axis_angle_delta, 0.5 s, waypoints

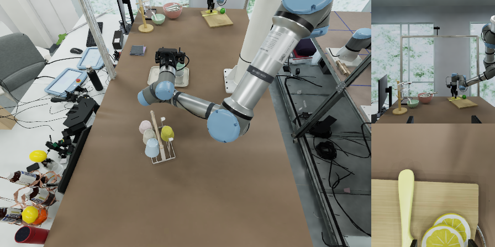R 200 -1053 40, 0 0 -100, 33 -95 0, 70. L 487 243 433, -1 -100 0, -100 1 0, 83. Camera 387 1109 1013, 2 -57 -82, -100 -4 1

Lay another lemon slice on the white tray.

right position: 0.0 0.0 -0.6; gripper: 5.8
left position: 0.0 0.0 0.0; gripper: 8.2
